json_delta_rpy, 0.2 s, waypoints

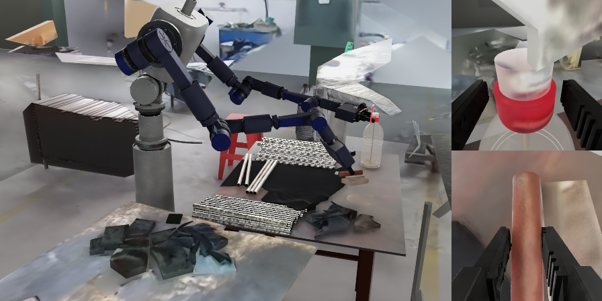R 780 -95 103, 53 21 -82, 37 -93 0, 19. L 888 240 217, 89 -44 -13, -44 -90 -1, 49. Base. Camera 620 -1969 850, -16 93 -34, 99 17 0

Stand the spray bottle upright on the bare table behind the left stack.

{"right": {"position": {"x": 2.7, "y": 1.7, "z": -3.3}, "rotation": {"roll": 0.1, "pitch": -0.4, "yaw": 0.1}, "grip": 0.00}, "left": {"position": {"x": -5.2, "y": -2.5, "z": 7.4}, "rotation": {"roll": -0.7, "pitch": -0.3, "yaw": -0.3}, "grip": 0.60}}
